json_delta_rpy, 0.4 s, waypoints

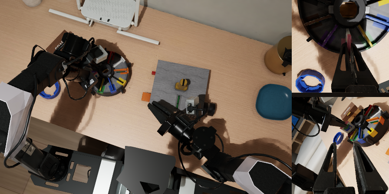R 244 29 182, 51 85 -10, 51 -39 -77, 22. L 316 253 100, 23 -17 -96, -61 -79 0, 4. Camera 99 21 929, 22 5 -98, 21 -98 0

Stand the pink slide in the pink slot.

{"right": {"position": {"x": 0.5, "y": -0.6, "z": -0.1}, "grip": 0.24}, "left": {"position": {"x": 2.0, "y": 0.4, "z": -8.0}, "rotation": {"roll": -0.2, "pitch": 0.5, "yaw": -0.4}, "grip": 0.00}}
